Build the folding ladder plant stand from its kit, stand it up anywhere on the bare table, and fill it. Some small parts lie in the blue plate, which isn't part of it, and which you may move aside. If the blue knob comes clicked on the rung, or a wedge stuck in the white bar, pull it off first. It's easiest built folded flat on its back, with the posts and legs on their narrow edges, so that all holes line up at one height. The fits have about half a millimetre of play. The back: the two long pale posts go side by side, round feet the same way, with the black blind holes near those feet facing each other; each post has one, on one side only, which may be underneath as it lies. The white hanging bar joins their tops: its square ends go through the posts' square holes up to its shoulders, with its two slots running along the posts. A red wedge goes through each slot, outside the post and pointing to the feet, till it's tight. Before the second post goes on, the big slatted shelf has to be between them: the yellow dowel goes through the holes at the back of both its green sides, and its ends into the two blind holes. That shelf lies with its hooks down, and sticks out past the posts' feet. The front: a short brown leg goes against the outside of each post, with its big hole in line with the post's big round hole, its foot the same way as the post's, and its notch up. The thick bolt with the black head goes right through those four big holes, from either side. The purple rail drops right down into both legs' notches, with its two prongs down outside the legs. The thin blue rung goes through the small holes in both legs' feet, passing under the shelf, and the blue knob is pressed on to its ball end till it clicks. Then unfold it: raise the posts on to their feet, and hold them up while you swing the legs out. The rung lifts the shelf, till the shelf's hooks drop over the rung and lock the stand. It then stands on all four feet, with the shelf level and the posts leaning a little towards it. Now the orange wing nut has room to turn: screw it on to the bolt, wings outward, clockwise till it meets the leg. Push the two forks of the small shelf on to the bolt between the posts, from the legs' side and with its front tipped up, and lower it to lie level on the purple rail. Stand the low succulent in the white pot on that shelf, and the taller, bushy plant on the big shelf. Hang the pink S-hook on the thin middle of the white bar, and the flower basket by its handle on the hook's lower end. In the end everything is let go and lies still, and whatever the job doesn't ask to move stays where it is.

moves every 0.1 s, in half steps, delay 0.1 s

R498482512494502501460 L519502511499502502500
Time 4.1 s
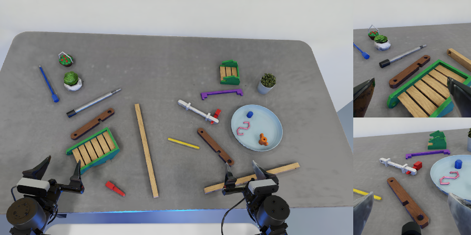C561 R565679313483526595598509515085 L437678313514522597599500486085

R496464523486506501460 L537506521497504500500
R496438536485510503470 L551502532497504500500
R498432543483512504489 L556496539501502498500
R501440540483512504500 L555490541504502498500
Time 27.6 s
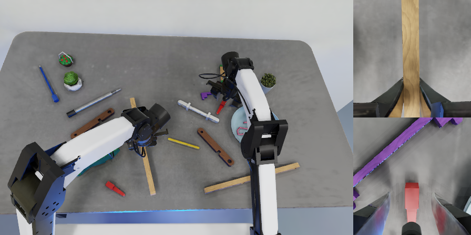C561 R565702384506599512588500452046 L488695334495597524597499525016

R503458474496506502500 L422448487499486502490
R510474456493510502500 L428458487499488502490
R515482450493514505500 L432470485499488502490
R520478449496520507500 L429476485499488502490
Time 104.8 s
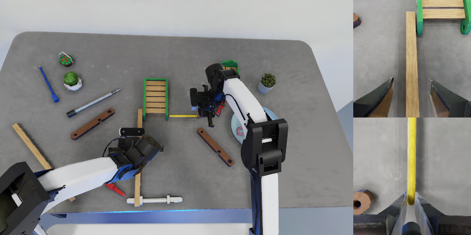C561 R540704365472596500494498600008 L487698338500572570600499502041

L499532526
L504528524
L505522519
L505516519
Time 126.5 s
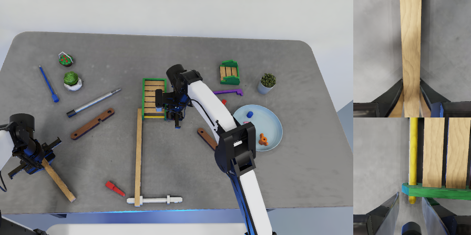C561 R512705364474596500494498600025 L413707316502600500572499570016

L500452500
L500448500
L501468498
L500486497
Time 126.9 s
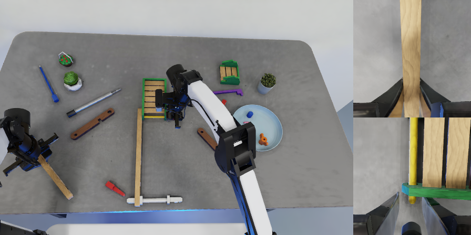C561 R512705364474596500494498600025 L413700317502600501572498570016

L501496498
hold
hold
hold
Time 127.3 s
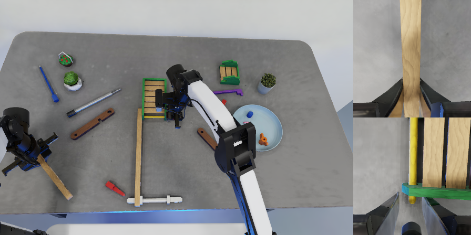C561 R512705364474596500494498600025 L413699316502600500572499570016

hold
hold
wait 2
R504484501 L507498501500508500490
R510466501 L512496502502516501490
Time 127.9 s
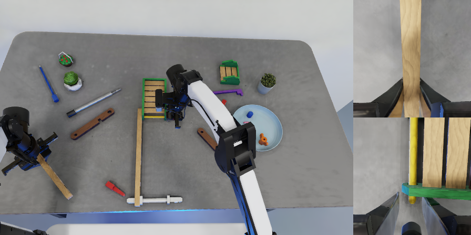C561 R512704364473596500494498600025 L413698317502600500572499569016

R516452500 L522492505502528504490
R515448497 L526490506502536504490
R519448493497502500500 L530490507501542506490
R522450487497504500500 L529488509501544506490
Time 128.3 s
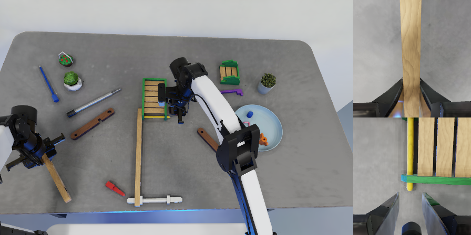C561 R515696365473596501494498600025 L417697317500600501583499556016

R536462470499514502500 L528488507502542504490
R546472455500524503500 L526490506502538504490
R538480464505524504500 L519492505502530504490
R537480471506526505500 L518492507502528504490
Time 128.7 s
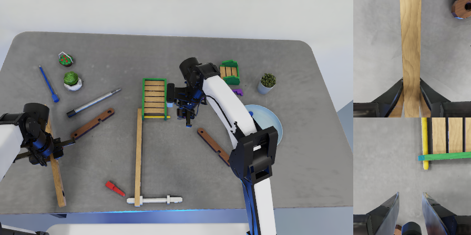C561 R522689357474596501503500600025 L422695318498600501594501533016

R544482463506528505500 L518492507502530504490
R545480462505528504500 L520492507502530504490
R546478463506528505500 L522492505502530504490
R547480459505530504500 L522490505502530504490
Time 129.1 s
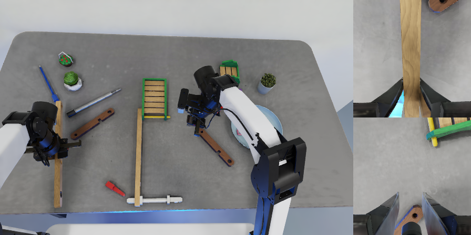C561 R530686349472596507519498598025 L426694319496600503599503516016

R548480462505528504500 L520492507502528504490
R546478463506528502500 L520492507502528504490
R549480457505530504500 L522492508502530504490
R547480459503530503500 L520492507500530503490
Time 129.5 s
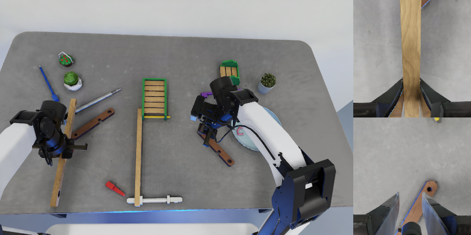C561 R539682340472595514535497593025 L430693320494600504600506498016

R549478460503530503500 L522490508501534506490
R552478457503530503500 L525490508501536506490
R538484470504522501500 L520494507500528503490
R526488478504516501500 L523494506500530503490
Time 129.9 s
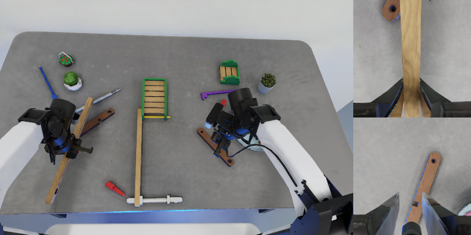C561 R548678331473594520551496586025 L434691321493600506597508478016

R524492481503514503500 L528492507501536506490
R516490490504512501500 L534488510502544507490
R506494499503506500500 L532488509502544507490
L532488509501544506490
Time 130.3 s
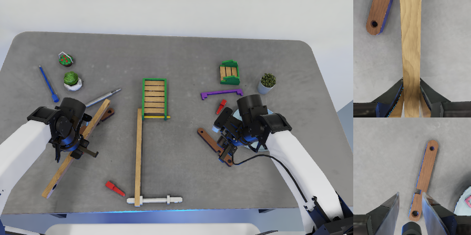C561 R552677328474594523558496582025 L439689322491599509589512456016

L534490510499544507490
L534490510499544507490
L534490510499544507490
L534488510502544507490
